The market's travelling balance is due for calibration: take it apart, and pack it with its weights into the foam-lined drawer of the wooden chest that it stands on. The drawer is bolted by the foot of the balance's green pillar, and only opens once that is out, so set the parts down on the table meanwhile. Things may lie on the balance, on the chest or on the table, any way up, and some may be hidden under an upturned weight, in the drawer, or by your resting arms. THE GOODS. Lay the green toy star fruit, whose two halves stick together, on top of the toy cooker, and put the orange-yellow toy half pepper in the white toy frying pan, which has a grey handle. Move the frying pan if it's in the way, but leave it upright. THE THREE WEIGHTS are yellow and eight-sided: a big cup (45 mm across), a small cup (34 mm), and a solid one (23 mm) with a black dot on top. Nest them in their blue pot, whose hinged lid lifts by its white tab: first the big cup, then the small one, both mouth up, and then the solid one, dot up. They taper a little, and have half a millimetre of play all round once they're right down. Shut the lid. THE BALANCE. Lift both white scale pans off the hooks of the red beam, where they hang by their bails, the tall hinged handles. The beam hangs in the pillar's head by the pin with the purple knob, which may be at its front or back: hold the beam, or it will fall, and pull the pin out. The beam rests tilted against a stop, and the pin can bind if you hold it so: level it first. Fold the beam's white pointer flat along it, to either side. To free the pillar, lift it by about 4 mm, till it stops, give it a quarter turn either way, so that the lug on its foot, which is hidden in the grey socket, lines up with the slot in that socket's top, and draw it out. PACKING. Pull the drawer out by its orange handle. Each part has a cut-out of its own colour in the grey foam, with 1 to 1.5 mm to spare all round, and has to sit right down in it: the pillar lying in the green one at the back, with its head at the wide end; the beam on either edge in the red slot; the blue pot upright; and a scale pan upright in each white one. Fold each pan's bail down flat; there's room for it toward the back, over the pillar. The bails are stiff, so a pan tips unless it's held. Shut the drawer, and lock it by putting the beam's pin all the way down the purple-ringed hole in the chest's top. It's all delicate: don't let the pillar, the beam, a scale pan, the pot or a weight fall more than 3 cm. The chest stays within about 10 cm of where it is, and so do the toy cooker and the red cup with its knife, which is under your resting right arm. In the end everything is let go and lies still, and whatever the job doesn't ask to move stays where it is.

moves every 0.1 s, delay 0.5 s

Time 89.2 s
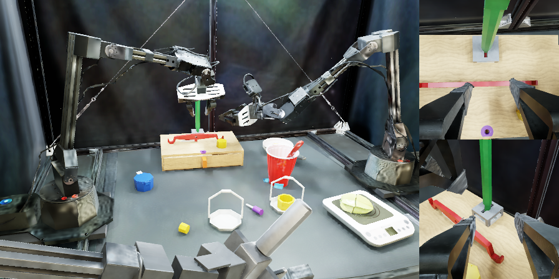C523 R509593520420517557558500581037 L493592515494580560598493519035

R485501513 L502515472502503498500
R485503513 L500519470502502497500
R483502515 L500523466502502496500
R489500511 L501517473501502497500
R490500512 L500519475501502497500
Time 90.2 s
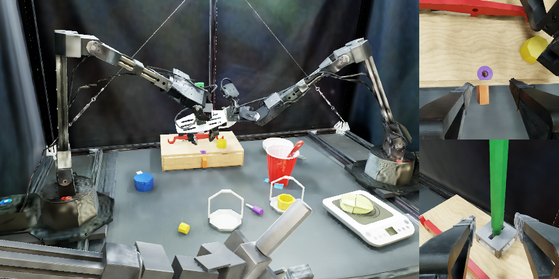C523 R494597528420517557558501581037 L496607492504576565596480518035

R498497507 L495521502
R500495506 L495518504
R501495505 L494517506
R501497505 L493516505
R501496505 L494513505
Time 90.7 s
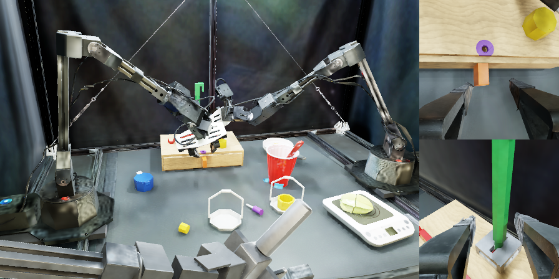C523 R489599531420518557558501581037 L499615487510573567595473516035

R501496505 L495512504
R501498501 L496512504
R500498501 L496511504
R500498500 L497508503
L497505501
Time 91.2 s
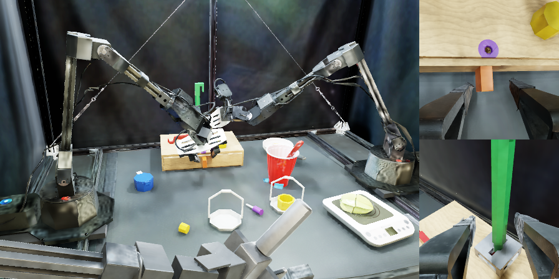C523 R489598532420517557558500581037 L499620489510573567595474515035

R500498500 L497504500
R500498500 L497504499
R500498500 L498503500
R500498501 L497503500
L498502500
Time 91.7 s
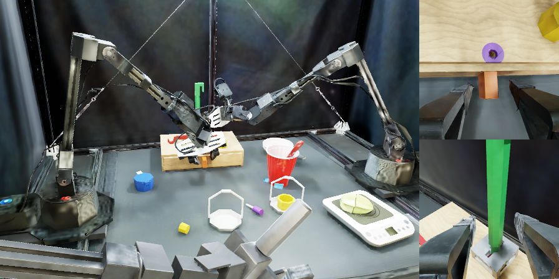C523 R489598532420517558558500581037 L498622491509574567596474515035

R500498500 L498501500
L498501500
hold
hold
R500498500
R500498500
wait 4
R500499500500500500470
R500499500500500500470
R500499500500500500482
R500500500500500500492
R500500499500500500492
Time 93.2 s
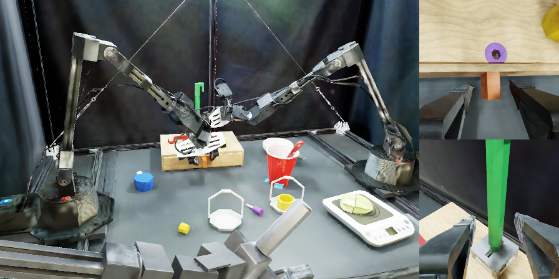C523 R489598532420517558559500581037 L498623491509574567596475515035

R500499499500499500492
hold
hold
hold
hold
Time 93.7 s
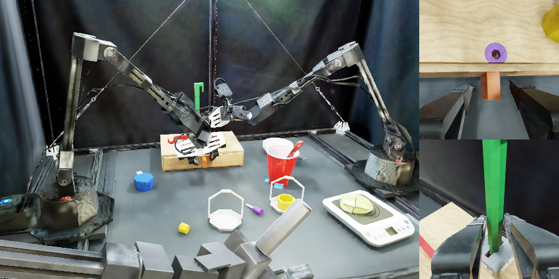C523 R489598532420517558559500581016 L498623491509574567596475515036

R500497499
R500494500
R500491500
R501488500
R500486499
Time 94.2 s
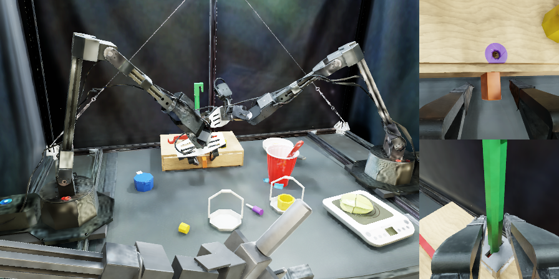C523 R489598532420517557558499581016 L498623491508574567596475515036

R500488501
R499490500
R499488500
R499486500
R498485500
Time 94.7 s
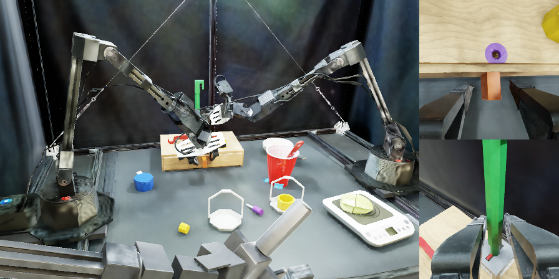C523 R489595532420517557558500581016 L498623491508574567596475515036

R498486500
R498486500
R498487500
R498489500
R498491500
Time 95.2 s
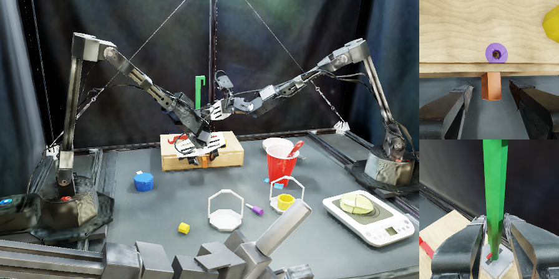C523 R490591532420518557558500581016 L498623491508574567596475515036

R498495501
R498496500
R498497500
R498497501
R497497500
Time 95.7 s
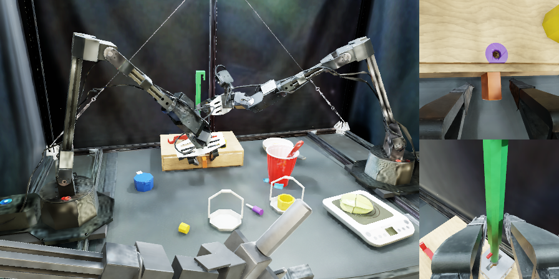C523 R490587532420518557558500581016 L498623491508574567596475515036

R498499500
hold
hold
hold
hold
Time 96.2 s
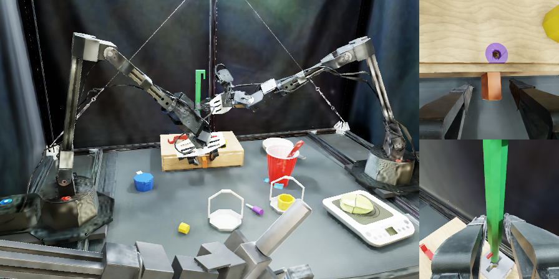C523 R490586532420517557558500581016 L498623491508574567596475515036

R500502500
R500502500
R500503500
R501502501
R501502501
R500502500
hold
R500497500500501501490 L500501500500500500470
R500494499499502501490 L500501500500500500470
R501491497495505504490 L500500500500500499483
R501488494492507507490 L501500500500500499491
R502488489488510510490 L500501496500500500491
R502489485486511512490 L501500493500500499491
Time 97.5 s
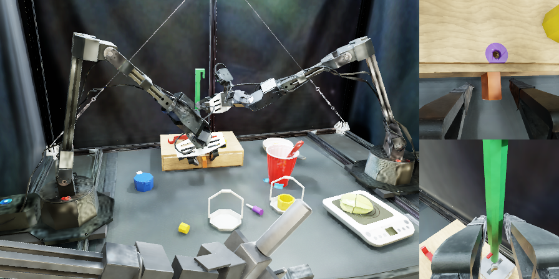C523 R489586532420517557558500581016 L498623491508574567596475515024

R503490485485512513490 L502500485
R504491485484513513490 L503500477
R505493486484513513490 L505499468
R505495486483513512490 L506500464
R504496487483513512490 L506499462
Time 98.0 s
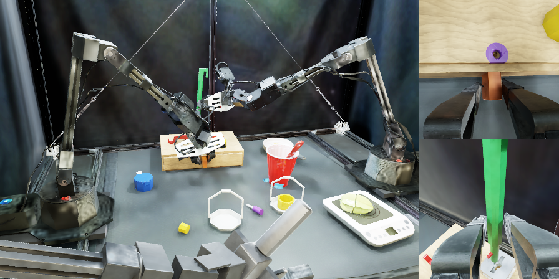C523 R491585532427519565568515572016 L498623491508574567596475515016

R504498488482513511490 L506500461
R503499488482513511490 L506500461
R503502488482513510490 L506500460
R502504487482512510490 L506500460
R502507487482512510490 L505501460
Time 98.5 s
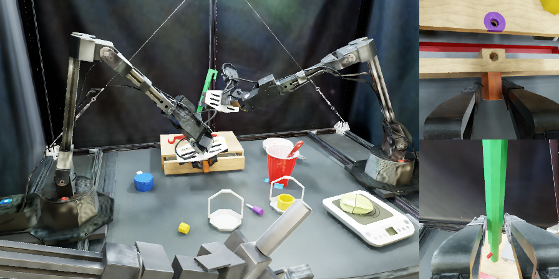C523 R494584528438524575576542549016 L499623480508573567596475515016

R501509486482511509490 L506500460
R501510487482511508490 L506500460
R501510487482511508490 L504501465
R501510486482511508490 L504500470
R500510486482512508490 L503501478
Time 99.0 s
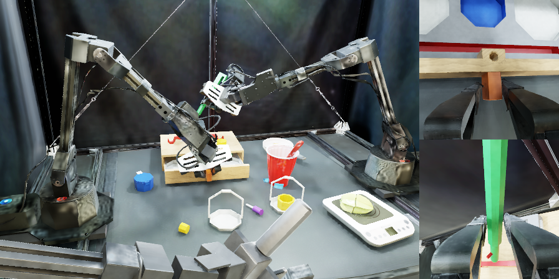C523 R496584525450536579574565518016 L502623466509573568596475514016

R499510485483511508490 L502500483
R499511485483511508490 L501501490
R498511483483511509490 L500500494
R498511482482511509490 L500501497
R498512481483511509490 L500500496
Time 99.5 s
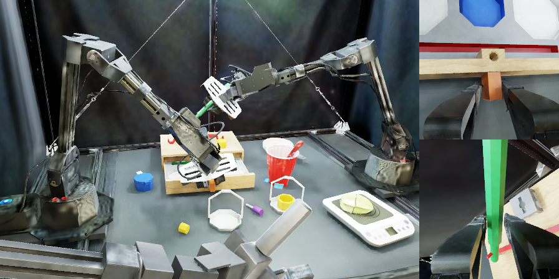C523 R498586522460552575565574484016 L504623452510574567596475513016

R497512478483511509490 L501500496
R495512475483511509490 L500500496
R494514471483511509490 L499501497
R495515469485511509490
R496512476490506506490
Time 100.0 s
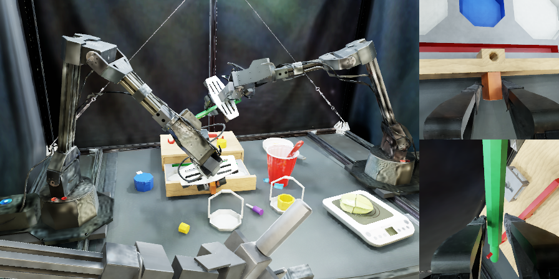C523 R499589517465566567547574451016 L504623451510574567596475513016

R496510479493504504490
R496509481494504504490
R496509482494504504490
R496509482495503503490
R496508485496502503490
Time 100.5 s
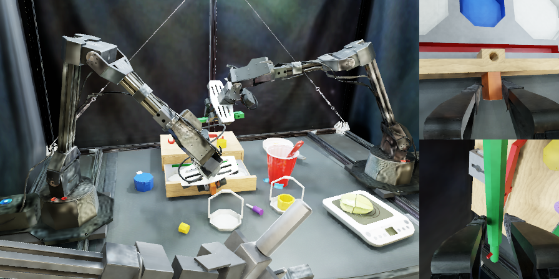C523 R499593508467576556525565428016 L504623450510574567596475514016

R497506489
R497506490498500501490
R497508489498501501490
R497508487498501502490
R497508488498500502490
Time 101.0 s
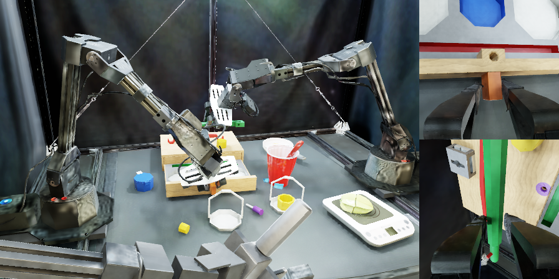C523 R498595503466578552515559421016 L504623450509574567596475514016

R498507490
R499507493
R500506494
R500506495
R500506495
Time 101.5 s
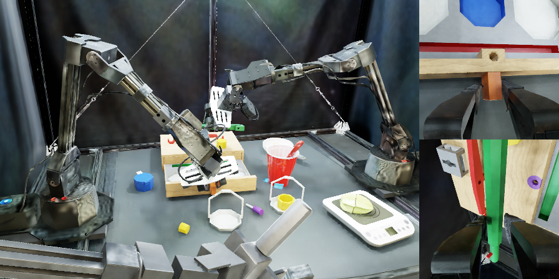C523 R498596500465579551510557418016 L504623450509574567596475514016

R500506495
R501507496
R500504498
R500503499
hold
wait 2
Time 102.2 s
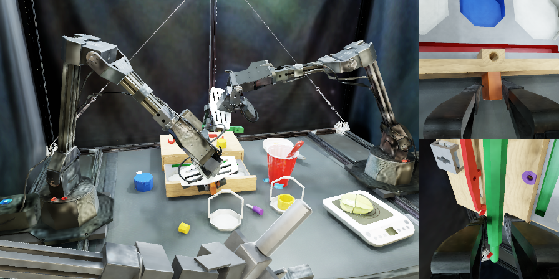C523 R497596498465579550511556418016 L504623450509574567596475514016

R500505494 L500500500500499500519
R498509487 L499501500500499500519
R496514475500499499490 L500501499500500500513
R493519467 L502499501
R493517471 L502499501
R491516475 L501496499
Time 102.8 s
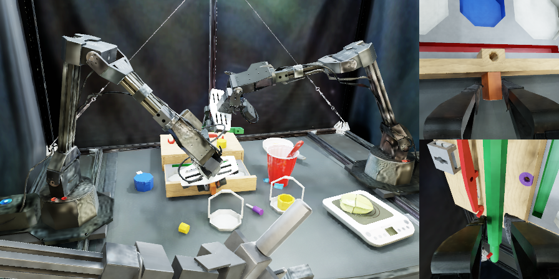C523 R497597498465579550511557418016 L504623450509574567596475515020

R489517480 L501493496
R490521493500499502490 L499485490500500499500
R491520503500498502490 L498478485499499498500
R492519512 L493474489496495495500
R495520518500500501490 L488474494493492493500
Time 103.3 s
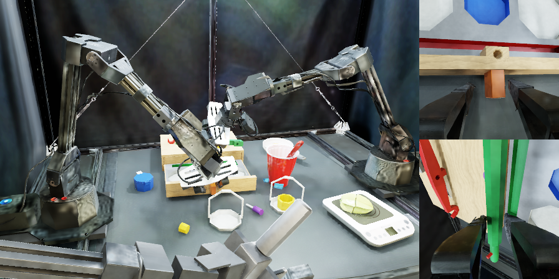C523 R496606487466580550513557419016 L504623449508574567595475516033

R498516521 L481476504490488491500
R499511519 L473480513488485492500
R500504512 L470483522487482491500
R500501509 L470485526487482491500
R500499506 L473486529488482491500
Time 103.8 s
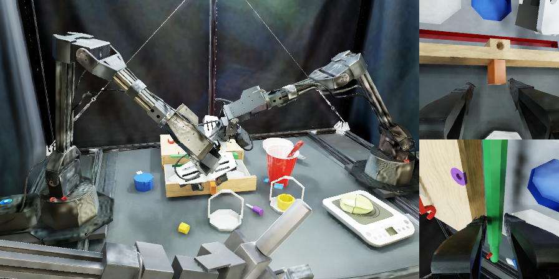C523 R492616485463579549515557419016 L502616445508576564594472521033

R500499506 L476486531488482491500
R500499507 L479487534488482491500
R501499507 L481487536488481491500
R500498506 L488491524493488494500
R500499503 L492489525493488493500
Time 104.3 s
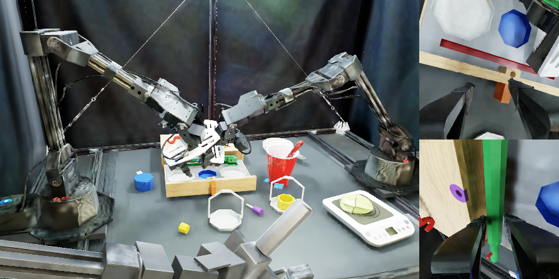C523 R492619488463579549515557419016 L491609453505586551581467549033

L496486528492487491500
L496488528494488492500
R499498499 L496488531494487492500
L498486533493487491500
L497489529494488493500
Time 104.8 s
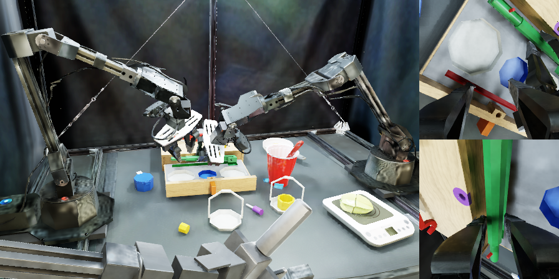C523 R492619490464579549514557419016 L483605465502592538564469570033

R499498500 L496491533493487492500
L497491534492487491500
R499498499 L497492530494489493500
L496491533494487492500
L498491535492486491500
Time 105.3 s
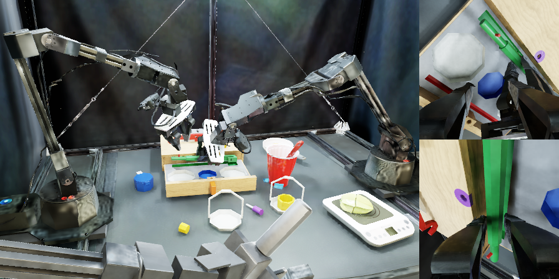C523 R492619490464579549514557419016 L480600478506595530544471585033

L498492529494489492500
R499498500 L496492532493488491500
L499492535492486489500
L498493528494489492500
L497494530494488492500
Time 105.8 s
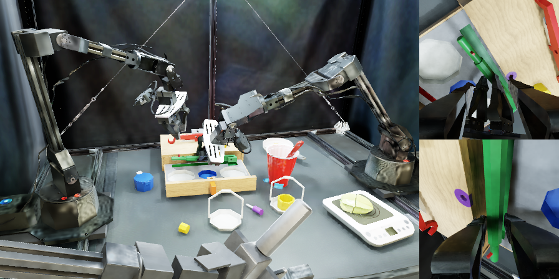C523 R492619490464579549514557419016 L478598490512597520526477594033

L499493530492488490500
L500494525494490491500
L498496526494489491500
L501499523494490491500
L502499520495492492500
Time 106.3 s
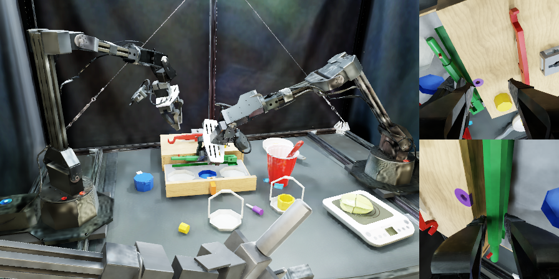C523 R492619490464579549514557419016 L476596502520597512506486599033

L502502516497493494500
L504505511499495496500
L506505509499496496500
L505505508499497497500
L504501508500497497500
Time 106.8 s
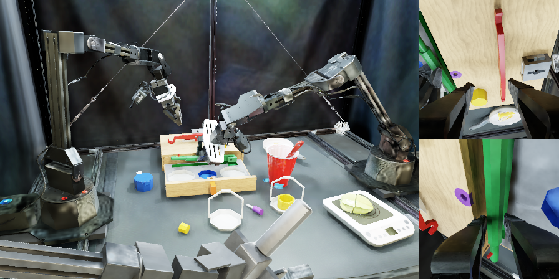C523 R492619490464579549514557419016 L476596511529596505491497600033

L503501507501498498500
L502502506501498498500
L503504505
L503502505
L502501503
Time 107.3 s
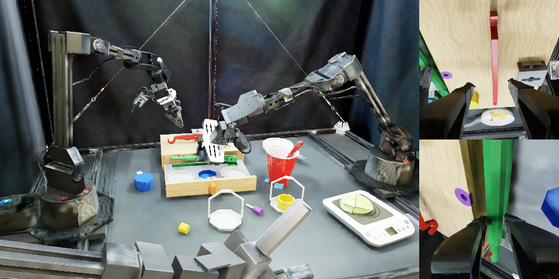C523 R492619490464579549514557419016 L477600513532595503487501599033

L501499503
L500498502
L500498502
hold
hold
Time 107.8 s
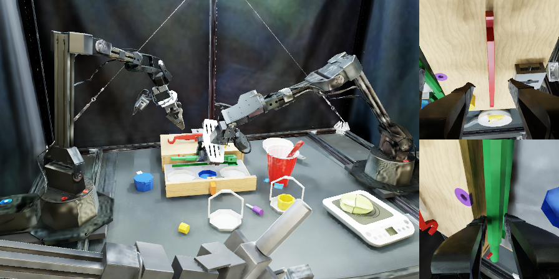C523 R492619490464579549514557419016 L478602515532595504486500599033

hold
L499498501
hold
hold
hold
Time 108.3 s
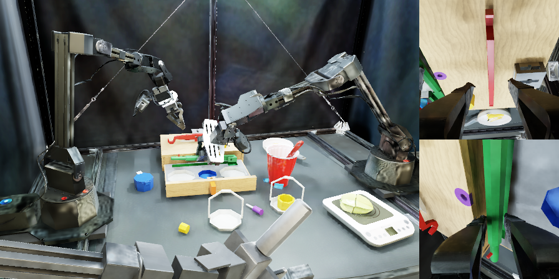C523 R492619490464579549514557419016 L478602515533594504486501599033

hold
R500502501500500501490
R500504500
R501507500499500501490
R503510502499500501490
R504509503
R503506503
R505504504
R506505504501499498490
R507505505
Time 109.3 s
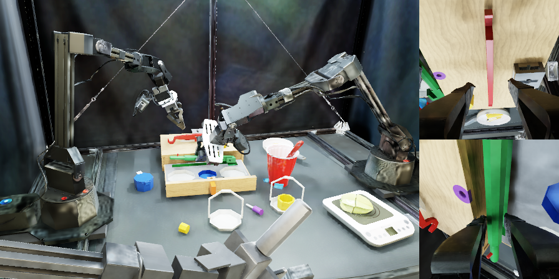C523 R491620489461579548512556418016 L478602515533594504485501599033

R506503505500498498490
R505500504
R506501504
R505499504503499500490
R504500503505500501490
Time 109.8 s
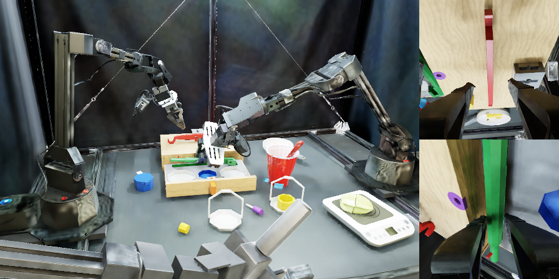C523 R492622490461579548513556418016 L478602515533594504485501599033

R504500503506501502490
R503501501507500502490
R503501501507500501490
R503502500507500501490
R504504501506500501490
